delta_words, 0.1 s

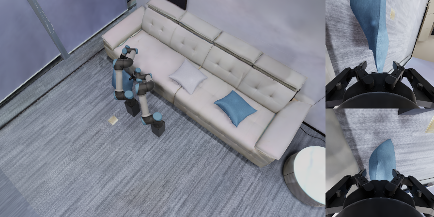R -459 2578 1812, -41 90 16, -67 -18 -72, 85. L -672 2548 2067, -53 69 -49, -40 -72 -57, 85. Camera 2933, 0 89 45, 100 0 0

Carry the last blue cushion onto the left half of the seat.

R left 7 down 15 away 4 tipaway 0 open 1 L left 10 down 11 near 6 tipaway 0 open 1
